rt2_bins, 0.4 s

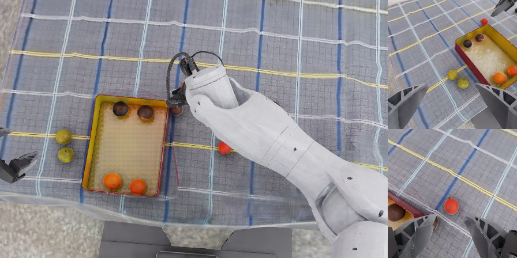R 487 27 74, 37 21 -91, 50 -87 0, 49. L 300 373 171, 49 -30 -82, -53 -85 0, 75. Camera 148 -12 1035, 25 2 -97, 10 -100 0

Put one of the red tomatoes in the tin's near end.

0 144 138 91 128 128 128 98 128 128 128 128 128 128 14
